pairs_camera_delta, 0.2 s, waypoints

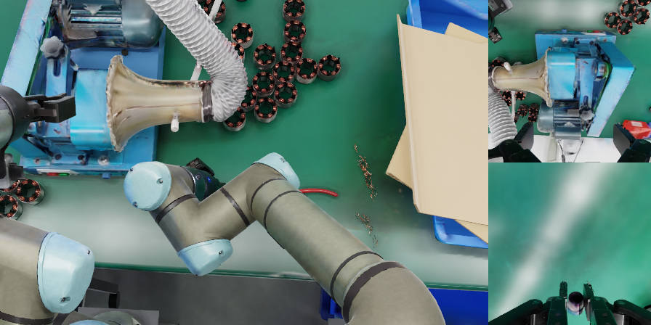R -43 59 1227, 34 7 94, -46 -86 23, 20. L -307 -91 888, 2 -25 97, -100 -1 1, 87. Camera 1256, 0 -25 -97

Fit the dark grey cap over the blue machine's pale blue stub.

R: position x=-38 y=-2 z=-16 rotation rx=-0.1 ry=-2.9 rz=-11.2 grip=-20
